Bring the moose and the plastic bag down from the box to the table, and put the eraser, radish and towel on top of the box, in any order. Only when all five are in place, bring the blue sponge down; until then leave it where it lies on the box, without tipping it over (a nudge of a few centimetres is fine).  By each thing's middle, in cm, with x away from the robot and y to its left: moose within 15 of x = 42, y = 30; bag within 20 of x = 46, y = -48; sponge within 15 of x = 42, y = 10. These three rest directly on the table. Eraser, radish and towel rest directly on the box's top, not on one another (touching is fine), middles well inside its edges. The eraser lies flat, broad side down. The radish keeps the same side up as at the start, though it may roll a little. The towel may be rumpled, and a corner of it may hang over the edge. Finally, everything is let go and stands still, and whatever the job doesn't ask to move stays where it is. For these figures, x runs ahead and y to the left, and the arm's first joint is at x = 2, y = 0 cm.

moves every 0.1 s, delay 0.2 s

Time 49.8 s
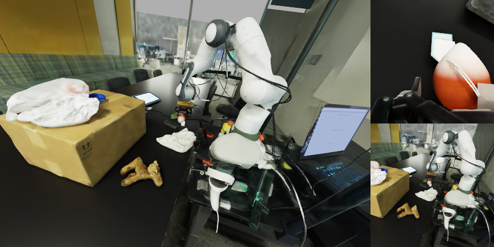C531 R513632489503600498400503507090e546477429

R495507503501500503460
R495507503501500503460
R496507503501500502460
R498506502501500501460
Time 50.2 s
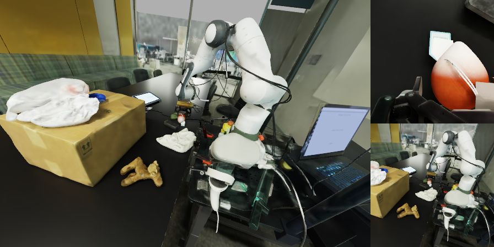C531 R512632490502600499400502507077e546478429

R499504501501500501460
R499504500500500500460
R500504500500500500460
R500503499500500500460
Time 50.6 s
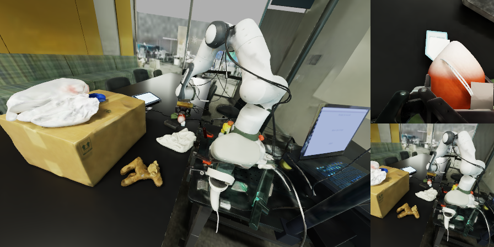C531 R511633491500600500400500507066e546478430

R500503499
R500503499
R500503499
R500503499
R499496498
R499490497
R496473495
R494457493
R494452491
R497450488
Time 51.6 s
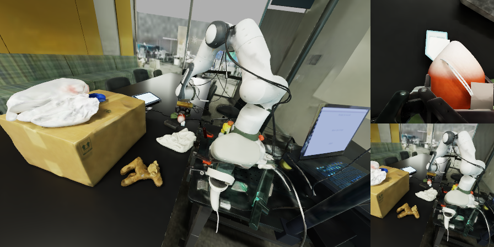C531 R510632491499600500400499507066e547478430

R501460485498501498490
R505471484497501497490
R507480484497501497490
R508484486498502497490
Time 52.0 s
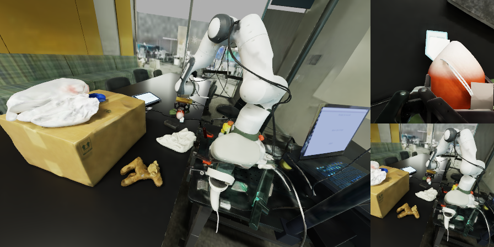C531 R507623492498600502400498506066e548473427

R508485487498502497490
R507485488498502497490
R506485491499501498490
R504487494
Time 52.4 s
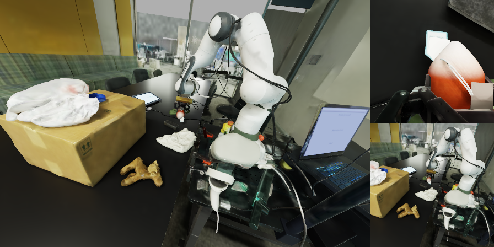C531 R508622491498600500400498506066e548471426

R503491497
R502496499
hold
R500503502
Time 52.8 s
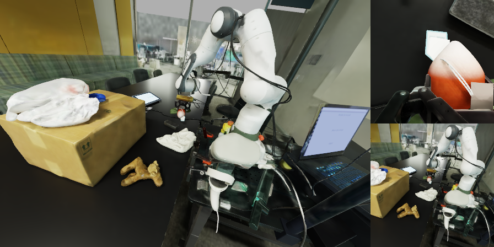C531 R509618488500600500400500507066e549468423

R499504503
R499504503
R499504503
R499504503
R499504503
R499503503
R498502504
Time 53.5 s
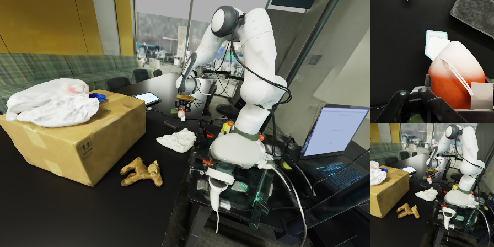C531 R509618488500600499400500507065e549467422

R498501504
R498501504
R495496499
R492492494
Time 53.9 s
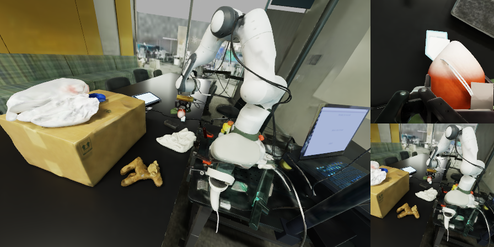C531 R509619488500600500400500507065e549468423

R482479482500502500490
R473466471
R463449457499504500490
R459436447499504499490
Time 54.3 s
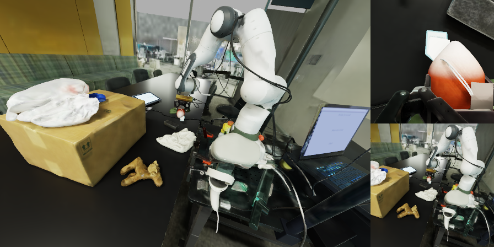C531 R505617487500600501400500508065e548466420

R460428441499506499490
R462425439499507499490
R465426439499508499490
R467428441499508499490
